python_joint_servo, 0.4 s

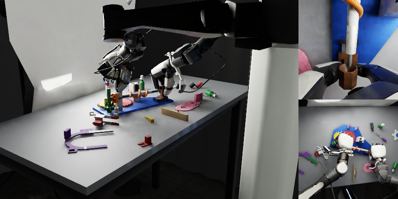R joints -30 -77 52 92 67 -141, 419 -101 42, 2 5 -100, 99 -14 2, 13, tips -13 -91 78, -13 -52 82, -23 -74 14, -41 -74 7, -58 -73 -5. L joints 21 -70 57 73 42 -7, 465 124 99, -6 -8 -99, 98 -20 -5, 9, tips 14 -88 75, 14 -53 75, 18 -72 14, 35 -73 4, 53 -71 -3. Camera -527 1046 492, 64 -71 -31, -74 -67 0
right.servo_j([-0.522, -1.341, 0.899, 1.600, 1.162, -2.459])
right.gripper.move(0.013)
right.move_thumb(-0.013, -0.091, 0.078)
right.move_index(-0.013, -0.052, 0.082)
right.move_middle(-0.023, -0.074, 0.014)
right.move_ring(-0.041, -0.074, 0.007)
right.move_little(-0.058, -0.073, -0.005)
left.servo_j([0.360, -1.218, 0.999, 1.273, 0.731, -0.126])
left.gripper.move(0.009)
left.move_thumb(0.014, -0.088, 0.075)
left.move_index(0.014, -0.053, 0.075)
left.move_middle(0.018, -0.072, 0.014)
left.move_ring(0.035, -0.073, 0.004)
left.move_little(0.053, -0.071, -0.003)

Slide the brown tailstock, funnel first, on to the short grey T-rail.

right.servo_j([-0.522, -1.348, 0.902, 1.587, 1.156, -2.449])
right.gripper.move(0.000)
right.move_index(-0.013, -0.052, 0.083)
left.gripper.move(0.000)
